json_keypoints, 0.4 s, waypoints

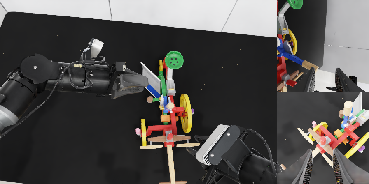R 208 -124 240, 40 58 -71, 82 -57 0, 25. L 329 10 271, 17 -90 -40, 5 -39 92, 25. Camera 103 -8 800, 36 3 -93, 9 -100 0
{"right": {"points": [159.5, -192.8, 325.4, 189.5, -110.7, 240.2, 226.6, -136.6, 240.3]}, "left": {"points": [308.7, 118.7, 318.5, 330.3, 1.6, 291.5, 327.9, 19.3, 250.3]}}

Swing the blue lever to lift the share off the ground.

{"right": {"points": [156.3, -194.5, 329.6, 187.2, -112.3, 244.7, 224.7, -138.9, 245.0]}, "left": {"points": [306.7, 118.7, 317.1, 326.3, 1.7, 288.5, 323.4, 19.8, 247.4]}}
